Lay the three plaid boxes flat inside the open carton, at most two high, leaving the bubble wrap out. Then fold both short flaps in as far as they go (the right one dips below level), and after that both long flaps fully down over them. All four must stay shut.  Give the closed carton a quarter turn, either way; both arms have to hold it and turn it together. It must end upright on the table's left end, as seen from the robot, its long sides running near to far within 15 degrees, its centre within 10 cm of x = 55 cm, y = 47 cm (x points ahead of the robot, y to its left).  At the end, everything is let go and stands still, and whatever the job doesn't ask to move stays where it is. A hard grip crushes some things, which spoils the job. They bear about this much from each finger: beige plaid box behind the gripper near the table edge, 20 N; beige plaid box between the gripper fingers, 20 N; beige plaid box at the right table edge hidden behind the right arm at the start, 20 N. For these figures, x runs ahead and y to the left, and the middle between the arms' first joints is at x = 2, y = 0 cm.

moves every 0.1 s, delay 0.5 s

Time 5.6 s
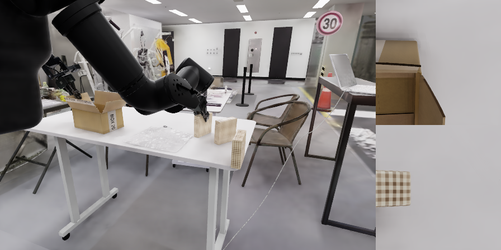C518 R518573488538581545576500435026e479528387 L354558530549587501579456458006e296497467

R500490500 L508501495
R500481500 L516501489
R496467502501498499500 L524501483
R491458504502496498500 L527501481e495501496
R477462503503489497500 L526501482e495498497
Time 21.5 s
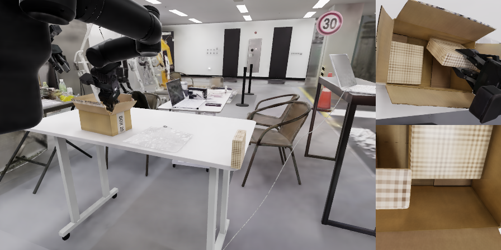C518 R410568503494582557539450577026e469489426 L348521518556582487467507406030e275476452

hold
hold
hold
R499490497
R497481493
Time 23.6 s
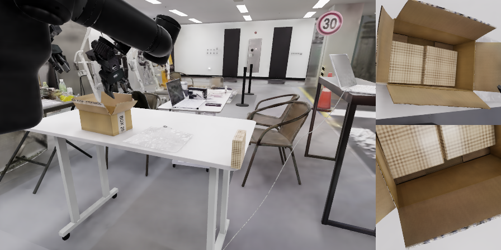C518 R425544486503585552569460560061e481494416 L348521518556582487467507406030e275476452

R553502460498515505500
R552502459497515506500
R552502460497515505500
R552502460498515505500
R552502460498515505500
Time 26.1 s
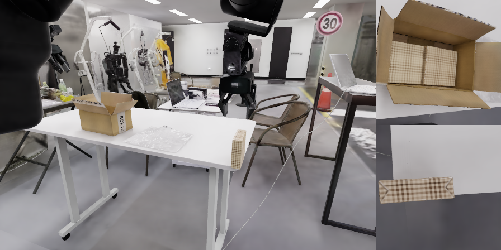C518 R536546404511596524591500458061e504461327 L348521518556582487467507406030e275476452

R506516512500498500500
R512529522500497500494
R516538530500496501494
R512543526500497501488
R508542520500499500490
R505536511499500500489
R502529508500500501493
R502516503500500501488
R500507500499500501488
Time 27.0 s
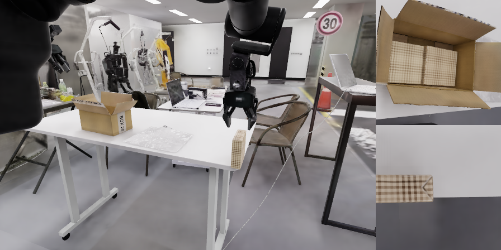C518 R541559414510596524593500463055e508470336 L348521518556582487467507406030e275476452

R501501500500501500488
R501500501500501500488
R501500500500500500491
R501500499500500500494
hold
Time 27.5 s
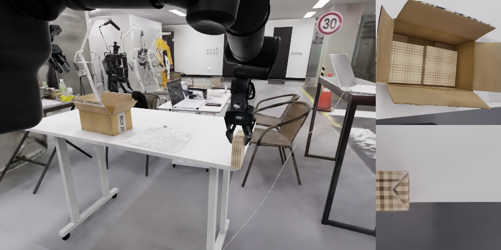C518 R543573419509597524593500464038e510479343 L348521518556582487467507406030e275476452

hold
hold
R501490500
R501480500
R497469505
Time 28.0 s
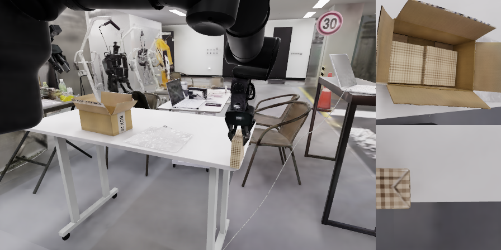C518 R543573419509597524593501463026e510479343 L348521518556582487467507406030e275476452

R492464509
R480469518503500503500
R470476525504500505500
R458482531504499506500
R451482536504499507500
R447482537504500507500
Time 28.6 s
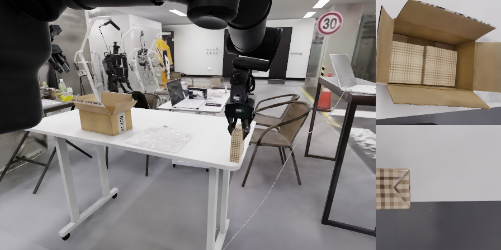C518 R542566419509597523593501462026e510477343 L348521518556582487467507406030e275476452

R447482538505500507500
R447482538505500507500
R447482537504500507500
R445482537504499508500
R445483537505499508500e498521524
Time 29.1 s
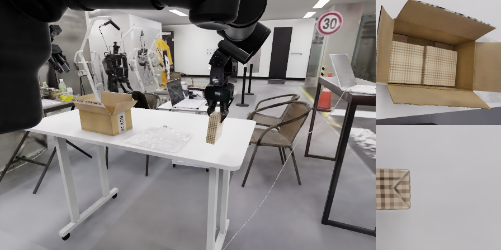C518 R522555432499596528591512461026e511478346 L348521518556582487467507406030e275476452

R446483536505500508500e496523525
R444483535504500509500
R444482536504500508500
R444481537505500508500
R444482535505499508500
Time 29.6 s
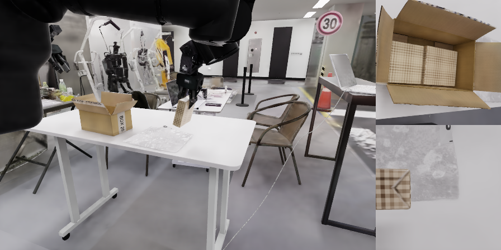C518 R495547450487593534588527461026e511485355 L348521518556582487467507406030e275476452

R444482535504499508500
R443484534505500509500
R443486534505500510500
R447490529505500510500
R452493525505500510500e479523523
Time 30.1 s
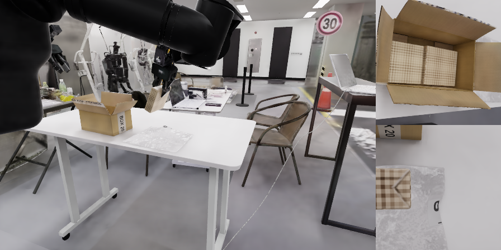C518 R468539469474587541582542462026e508495370 L348521518556582487467507406030e275476452

R465497517504500509500e482520515
R474499513503501508500
R471503516503501507500
R461506519504500507500
R452516522502500506500
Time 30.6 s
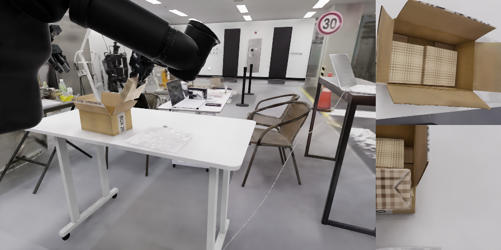C518 R443533484462579547574557465026e501503385 L348521518556582487467507406030e275476452

R448524524501500505500
R448527523501499504500
R453528521
R466521516
R475514511500500501500
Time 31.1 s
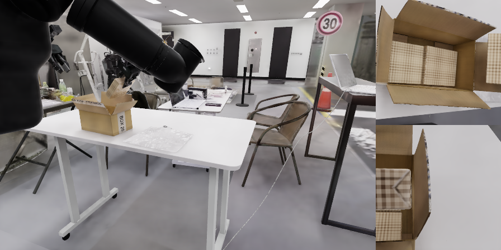C518 R423535495452569553565569469026e490513394 L348521518556582487467507406030e275476452

R489505507
R496500502
hold
hold
hold
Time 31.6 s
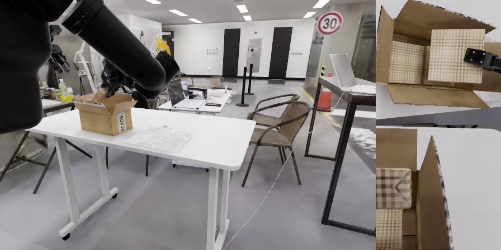C518 R402546504448567554562573470026e476519404 L348521518556582487467507406030e275476452

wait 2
R497509503501500501500
R494519504502500502500
R487538503501500504500
R483550504501500505500
R485545502
R489533501
R493516501500499500540
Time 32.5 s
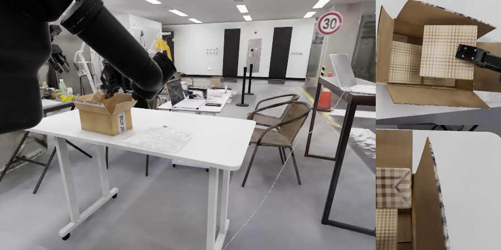C518 R399550507447564556560574471026e472520405 L348521518556582487467507406030e275476452

R497507499499499500540
R499502499500500500533e503496503
R499500500500500500515e504496502
R500501499500499499505
hold
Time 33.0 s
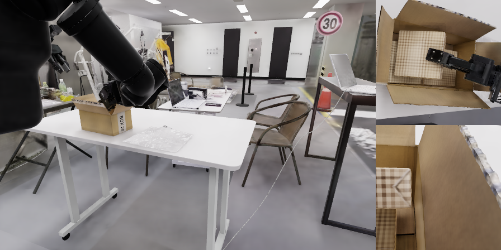C518 R393567510444561557556578472031e466523406 L348521518556582487467507406030e275476452

hold
hold
R506494497 L501503501499497500500
R513488493 L502506502497495500500
R524479489500500499494 L504511502494491500495
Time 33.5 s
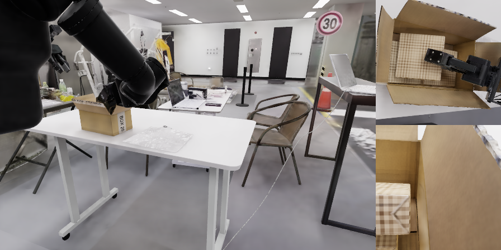C518 R392568510444561556557578472069e467522406 L348521518556582487467507406030e275476452

R530472485500500499494 L506516504491488501495
R538466481499501497488 L507520504489485501490
R543463478498501495488 L508522506488482500493
R543462478499500494488 L507524506488482501489
R543463479499500494488 L508524506488482501492
R543475479500500496488 L508524506487482501491
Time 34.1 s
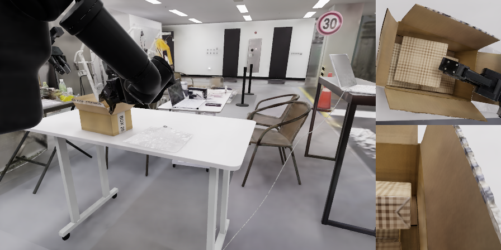C518 R399563506445562556557577472067e473521403 L349524520557581488478501403028e276477453

R545487479500500498488 L507524507487481501495
R539500481499500499488 L507524507488481501495
R533506485500500499488e512497477 L507525506488482501500
R519516489500500500488e504504483 L506527503489484501495
R511524494500501500488 L505528501490486500500
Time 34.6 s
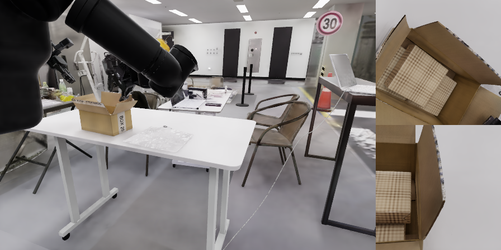C518 R418547495450569553563571468050e488515393 L353534523559580490507482402014e279481457

R503527496499500500488 L503524499493490500500
R500526498499500500488 L502519498495493501500
R498516499499500500488 L501510499497496500500
R498506498499500501490 L501503499499499500504
R499501499500500501492
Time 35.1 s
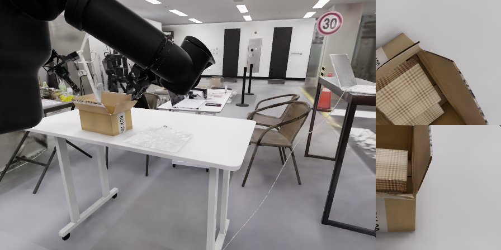C518 R436548488452569554565570469028e497512382 L356548526561579493540461417000e286488462

R500501499500500500495
R501501500500500500495
hold
hold
hold
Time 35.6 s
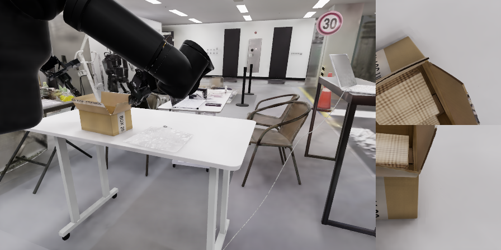C518 R436555487452569554564570468007e496514381 L357554526561579493548457424000e287491463

R500500500500500500504
R492502503 L509503496
R485505506 L518505492
R469502512 L528503485
R460497518 L532500483
R457496519 L537501481
R462499518 L540503479
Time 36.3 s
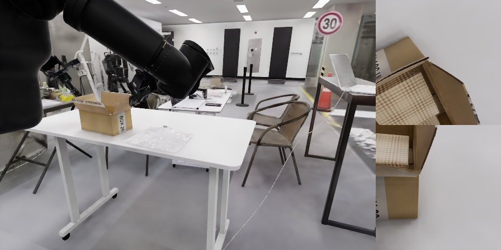C518 R436556487452569554564570468000e495514382 L358554526561579494548457424000e288491463

R468508515 L536509481
R472514513 L530513484
R480523509 L519518489
R485529506 L513519492
R492527502 L505519496
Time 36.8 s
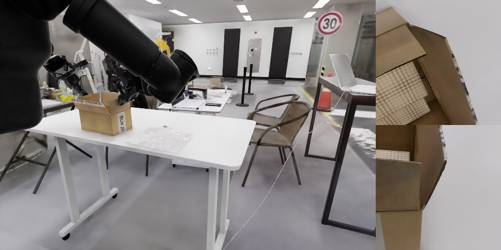C518 R420556495452569554564570468000e487519390 L373556519561579494549457424000e291495464

R496521499 L501518498
R499510500 L499511500e502508497
R499505499e495504499 L499505500e502506498
R500505498e496504499 L498504499
R500504498 L498504499
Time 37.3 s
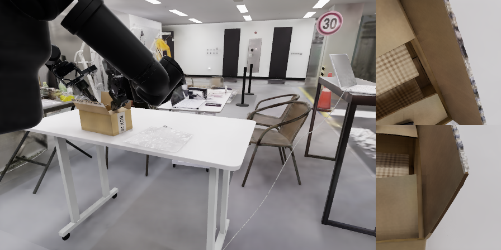C518 R410565500452569554564570469000e479522397 L385563513561579494548457423000e296501465

R500504498 L498504499
R500504498 L498504499
R500504498 L498504499
R500504498 L498504499
R500503498 L498504499
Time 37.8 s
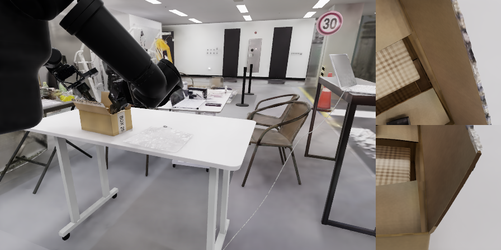C518 R409568501451568554564570469000e477524397 L385565513562578494547457423000e297503464

R500503498 L498504499
R500503498 L498504499
R500503498 L498504499
R500503498 L498503499
R500503498 L498504499
R498494498500501499500 L499494501499497502500
R495485497502502498500 L500485503499494503500
R490465496505505498500 L504466507498491505500
R486449497507507498500 L508451510498488506500
R480450492508506498500 L513450516500487505500
R478457488508505498500 L513459520499487505500
R471470476508505499500 L520473526498488505500e525482521
R467480467507505499500 L526483533499488505500e533481522
R462490459506504499500 L527489535499489506500
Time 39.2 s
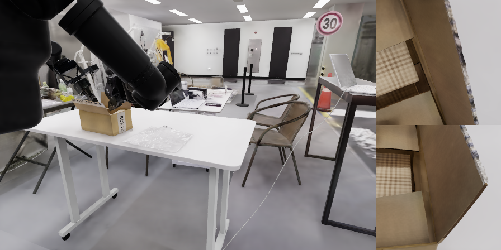C518 R408564499457570557565568466000e477525395 L384561513556583496557458429000e298503466

R461491459506505499500 L526492534498490505500
R468498467504503500500 L521497528499491503500
R476502476503501501500 L517501521499493503500
R490514490 L508515512500496502500
R493523496 L504525505
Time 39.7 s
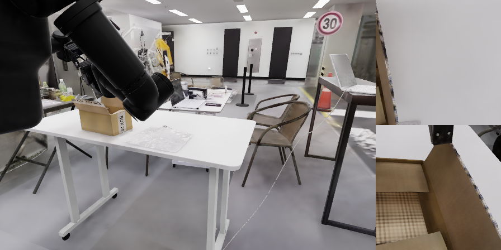C518 R398547490470564570566568467000e472531390 L393544524546589506576464446000e310497475

R501522505 L498526497
R504518508 L498519492
R511505521 L494510485
R517497531 L491503479
R522492542 L488502474
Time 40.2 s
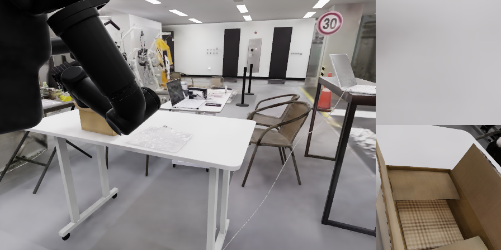C518 R386550477475559577565569468000e463538382 L402547536538592511585470457000e326494480

R521494544 L488503472
R521499542 L489508475
R519503538 L491511478
R514508527 L494514483
R509510518 L496516487
